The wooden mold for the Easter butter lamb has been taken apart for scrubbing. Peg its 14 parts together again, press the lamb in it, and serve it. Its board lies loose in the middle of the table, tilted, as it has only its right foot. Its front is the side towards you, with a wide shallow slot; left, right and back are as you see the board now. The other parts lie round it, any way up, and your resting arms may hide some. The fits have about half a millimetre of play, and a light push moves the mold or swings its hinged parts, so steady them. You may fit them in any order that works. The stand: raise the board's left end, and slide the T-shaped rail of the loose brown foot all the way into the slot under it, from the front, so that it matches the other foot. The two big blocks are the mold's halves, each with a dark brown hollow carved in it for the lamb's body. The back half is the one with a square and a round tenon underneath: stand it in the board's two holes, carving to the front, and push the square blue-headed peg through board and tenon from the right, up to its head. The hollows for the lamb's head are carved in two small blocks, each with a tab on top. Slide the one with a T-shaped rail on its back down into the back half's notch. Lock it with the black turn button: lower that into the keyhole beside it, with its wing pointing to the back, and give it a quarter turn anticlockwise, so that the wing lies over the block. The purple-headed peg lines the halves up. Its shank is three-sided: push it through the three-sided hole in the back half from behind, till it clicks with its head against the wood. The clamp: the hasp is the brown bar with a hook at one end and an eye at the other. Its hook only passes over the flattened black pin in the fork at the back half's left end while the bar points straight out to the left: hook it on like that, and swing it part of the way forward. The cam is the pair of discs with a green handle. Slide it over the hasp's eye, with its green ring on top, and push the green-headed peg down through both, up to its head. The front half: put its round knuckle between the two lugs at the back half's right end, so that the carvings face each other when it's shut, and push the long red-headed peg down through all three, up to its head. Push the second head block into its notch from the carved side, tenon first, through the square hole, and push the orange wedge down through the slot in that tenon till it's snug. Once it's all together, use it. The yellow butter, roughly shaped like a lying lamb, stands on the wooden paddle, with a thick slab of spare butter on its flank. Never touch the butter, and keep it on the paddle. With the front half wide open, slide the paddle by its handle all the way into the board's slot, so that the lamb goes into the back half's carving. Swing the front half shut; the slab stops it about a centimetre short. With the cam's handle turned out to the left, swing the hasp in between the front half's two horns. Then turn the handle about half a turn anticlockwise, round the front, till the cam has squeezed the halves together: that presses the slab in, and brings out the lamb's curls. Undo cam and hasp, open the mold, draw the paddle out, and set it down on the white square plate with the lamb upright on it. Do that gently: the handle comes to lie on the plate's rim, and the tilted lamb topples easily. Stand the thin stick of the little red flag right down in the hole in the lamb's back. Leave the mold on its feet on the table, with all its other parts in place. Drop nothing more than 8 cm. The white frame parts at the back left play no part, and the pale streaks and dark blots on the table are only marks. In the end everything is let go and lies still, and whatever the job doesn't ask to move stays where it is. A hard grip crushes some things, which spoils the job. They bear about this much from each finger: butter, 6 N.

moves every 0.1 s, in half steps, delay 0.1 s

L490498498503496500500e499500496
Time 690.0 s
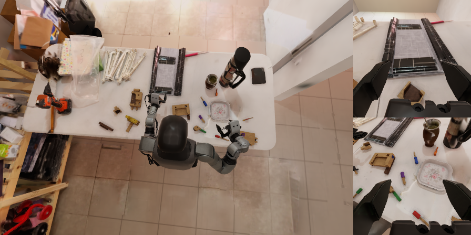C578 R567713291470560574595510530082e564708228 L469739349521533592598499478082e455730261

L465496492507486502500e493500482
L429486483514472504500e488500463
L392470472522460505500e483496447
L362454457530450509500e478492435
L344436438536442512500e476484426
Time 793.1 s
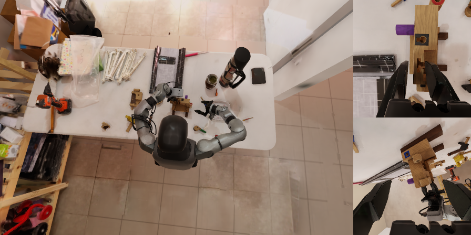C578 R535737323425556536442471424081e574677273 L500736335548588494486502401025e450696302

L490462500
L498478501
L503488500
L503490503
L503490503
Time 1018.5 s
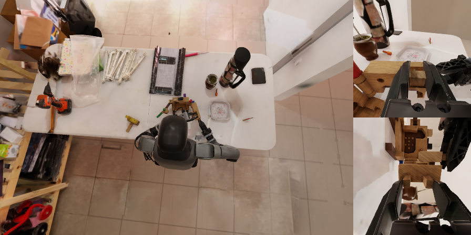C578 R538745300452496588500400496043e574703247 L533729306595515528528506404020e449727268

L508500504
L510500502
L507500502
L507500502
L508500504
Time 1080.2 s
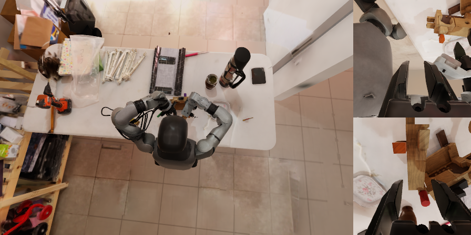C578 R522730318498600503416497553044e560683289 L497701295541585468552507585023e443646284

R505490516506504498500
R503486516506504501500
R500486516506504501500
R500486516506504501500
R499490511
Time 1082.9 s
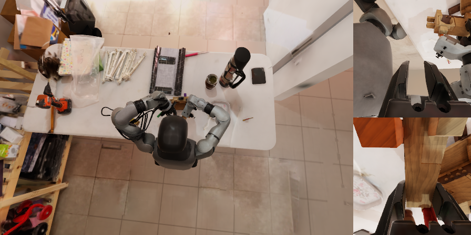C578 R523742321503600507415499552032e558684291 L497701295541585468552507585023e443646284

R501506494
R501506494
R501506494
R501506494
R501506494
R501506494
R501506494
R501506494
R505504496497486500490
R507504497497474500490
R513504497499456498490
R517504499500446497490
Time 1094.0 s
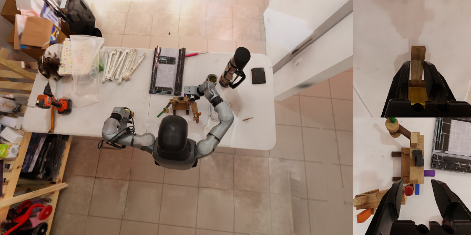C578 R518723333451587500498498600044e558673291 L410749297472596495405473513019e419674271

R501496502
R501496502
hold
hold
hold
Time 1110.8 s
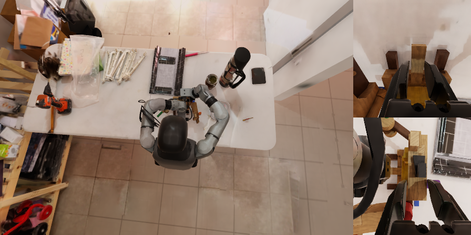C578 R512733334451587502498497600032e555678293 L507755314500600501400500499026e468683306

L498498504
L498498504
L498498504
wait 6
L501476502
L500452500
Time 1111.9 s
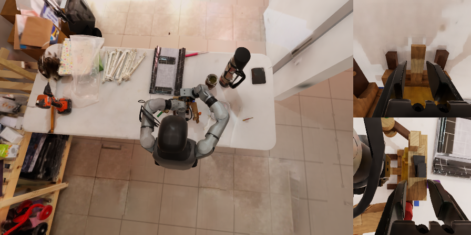C578 R512733334451587502498497600032e555678293 L506754315500600501400500499031e467682306

L496444488501512502500
L492448483504522502500
L486468470508548507469
L482488458509570511469
L481498461514582514483
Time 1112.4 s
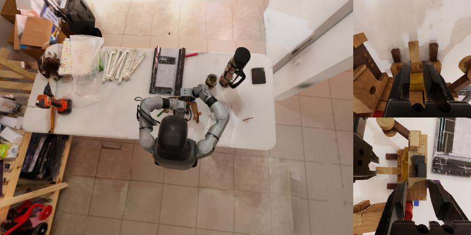C578 R512733334451587502498497600032e555678293 L505744312499600504401498517009e465674306

L478502466517582517500
L479506468516582520500
L478510469513582523500
L473516473511580527500
L469520474511578530500
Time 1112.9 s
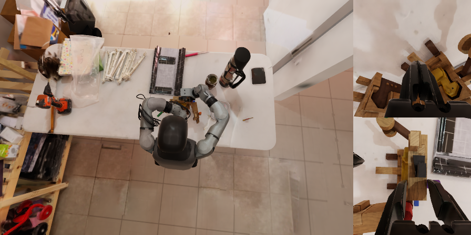C578 R512733334451587502498497600032e555678293 L503743305494598518431483570000e469670305

L464526478511578535500
L459528482509576536500
L458532493510574541500
L458534503511574540500
L476532522520562530500
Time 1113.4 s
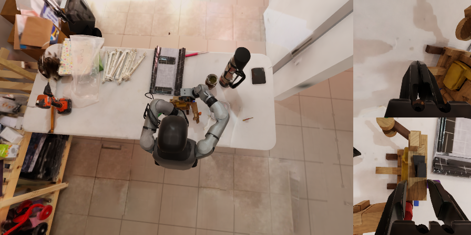C578 R512733334451587502498497600032e555678293 L497748300485594532488466593000e479671303

L495528538525550518500
L500518531519528508500
L495510519509512505500
L491506508
L490506503
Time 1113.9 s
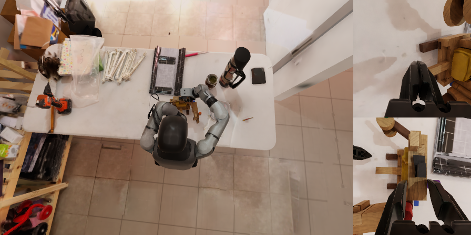C578 R512733334451587502498497600032e555678293 L497752304488588546516456588000e484675301

L490506500
L490506500
L493504501
L494504499
hold
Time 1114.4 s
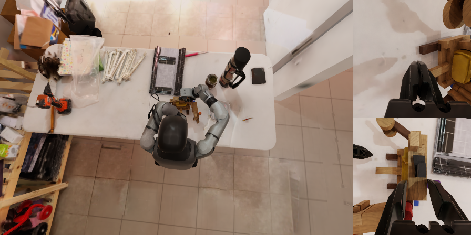C578 R512733334451587502498497600032e555678293 L496753304486588546517456588000e484675301

hold
hold
hold
L499514511
L496528521
L494538531
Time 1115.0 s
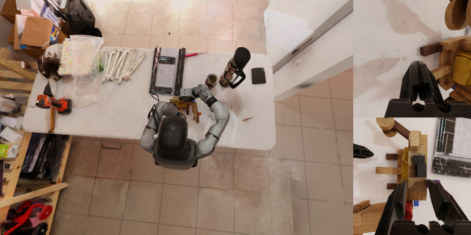C578 R512733334451587502498497600032e555678293 L495754305486588546517457588000e484676301

L495538535503502500500
L496524534
L499508534
L500500531
L498498530
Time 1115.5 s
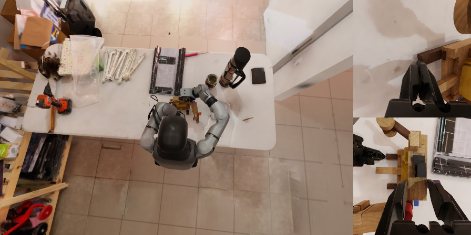C578 R512733334451587502498497600032e555678293 L495761310487588545518457589000e483681302

L498494535
L498492542507500499500
L499490540510500500500
L500488531510500500500
L501488507510500500500
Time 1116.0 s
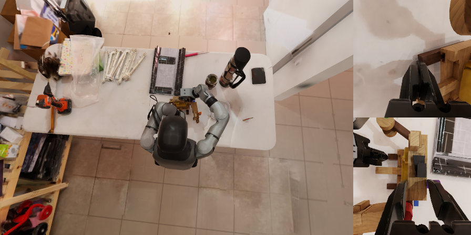C578 R512733334451587502498496600032e555678293 L495762313487590542518460590000e483681302

L501490489510500500500
L503474475510500500500
L504464463
L509458457
L509458464
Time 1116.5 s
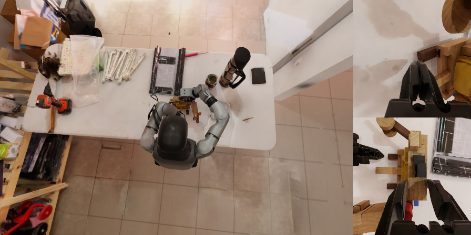C578 R512733334451587502498496600032e555678293 L495758311487586549519454587000e483679302

L507472477
L504486486
L502496493
L503496497
L503496497
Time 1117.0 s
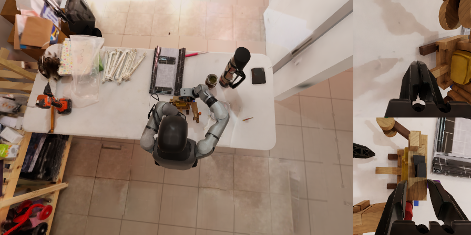C578 R512733334451587502498496600032e555678293 L495753306487587548519455587000e484676301

L503496497
L504498499
hold
hold
hold
R500500500500500500514 L474484503486484499500
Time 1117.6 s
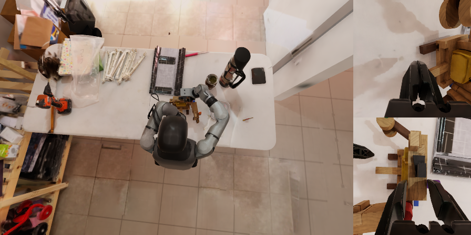C578 R512733334451587502498496600032e555678293 L496753306487587548518455587000e484675301

R500500500500500500513 L447470504475468497500
R500500503501500502509 L417446493466464496500
R498496507 L406432476461470496500
R509474505 L396426471469486500500
R524454504 L393428473478502505500
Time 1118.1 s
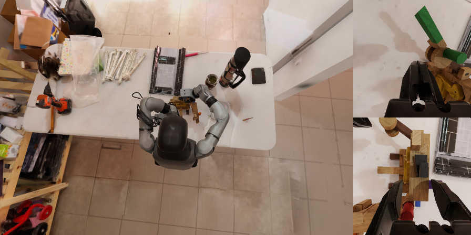C578 R513733333451587501498498600043e556678292 L481741307482595526493472596000e465664303

R538430490513486503500 L403444488496514508500
R544418475519470505500 L413456504508518509500
R540440454532450492460 L447480504506514508500
R527468442539438479460 L475494505504510505500
R542492435545438463472 L496500501501506504500
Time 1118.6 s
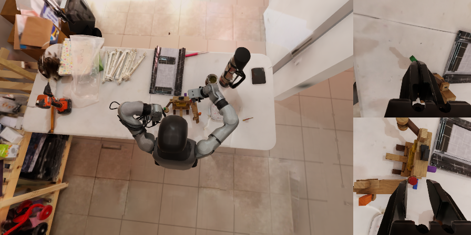C578 R523721330451587504486488598029e564672286 L464731305481595524497474597000e444657295

R564504436546444455492
R568528447535458461500e541496433
R561552458526470471500e531512449
R533536481514484486500
R512506498511490494500
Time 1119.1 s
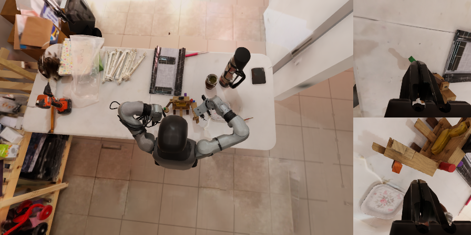C578 R538726316475596515447473580000e573668272 L463730305480594526500473596000e445657295

R497498503504496499500
R497498503
R498498504
R499498506
R500498503
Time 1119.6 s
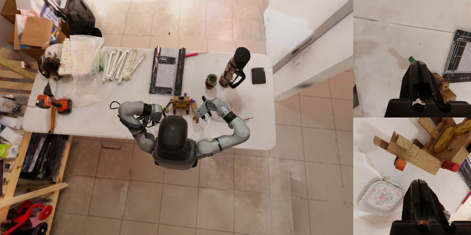C578 R539726316476596517444472578000e574669271 L463730305480594526500473596000e445657295

hold
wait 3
R495522504
R488544507
R476556502
R467556494500504500500
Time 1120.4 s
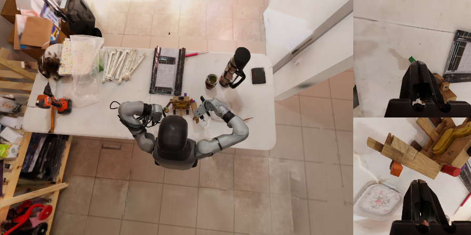C578 R537729317475595518443471577000e574670273 L463730305480594526500473596000e445657295

R452536482500508500500
R441518475499510498500
R424518476497508500500
R421518479494506502500
R432518499493510501500e459534551
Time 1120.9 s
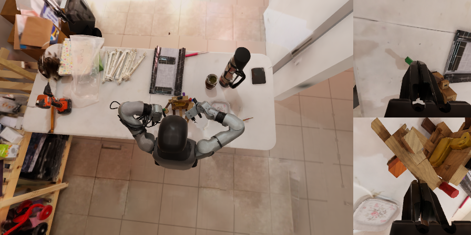C578 R526734317476595522447468578000e571673279 L463730305480594526500473596000e445657295

R446516510492514496500e455536549
R460508520496514498500
R471496531502512499500
R489496522502508499500
R494496512
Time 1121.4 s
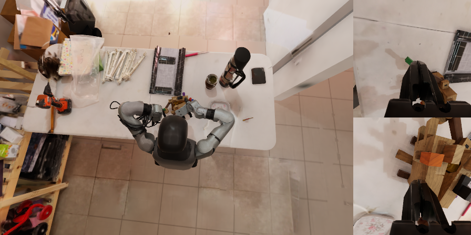C578 R512737318477595520452471583000e561680289 L463730305480594526500473596000e445657295

R500496503
hold
hold
hold
hold
hold
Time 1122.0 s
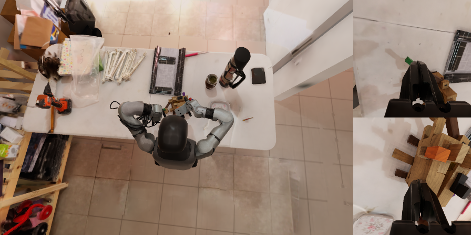C578 R512736319478595521453471583000e561679289 L463730305480594526500473596000e445657295

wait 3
R505484493
R510468487
R510456484492508506500
R509458482480518514500
R501470489469530525500
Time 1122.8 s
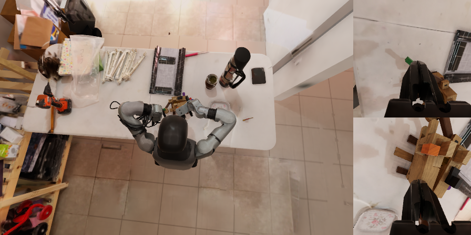C578 R514730318477595520457471585000e563677288 L463730305480594526500473596000e445657295

R493484495462538533500
R493490501462538533500
R494490502468532531500
R496492501481520518500
R496496498492508509500
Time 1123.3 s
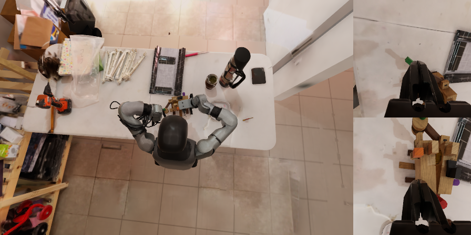C578 R512727317460591505484487598000e565678286 L463730305480594526500473596000e445657295

hold
hold
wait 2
R492524499
R480544501
R474554509
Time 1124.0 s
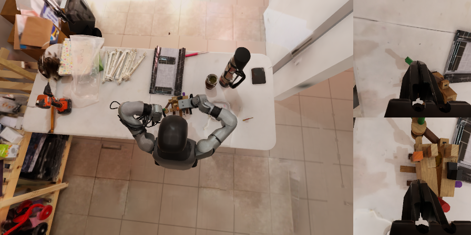C578 R511727317457590504486489598000e565679286 L463730305480594526500473596000e445657295

R477554516500500497500
R484534518
R491516518
R498506510
R499502506
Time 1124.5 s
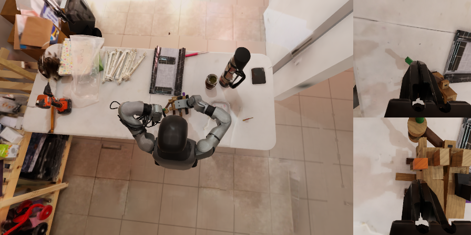C578 R506736319457590502486491599000e560685290 L463730305480594526500473596000e445657295

hold
hold
hold
hold
hold
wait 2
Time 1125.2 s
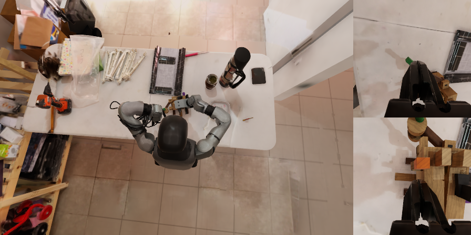C578 R506736319457590502486491599000e560684290 L463730305480594526500473596000e445657295

R509484498
R516468495
R536456491488506504500
R547452485474510509500
R534434498471512531540
R517416515476510550540
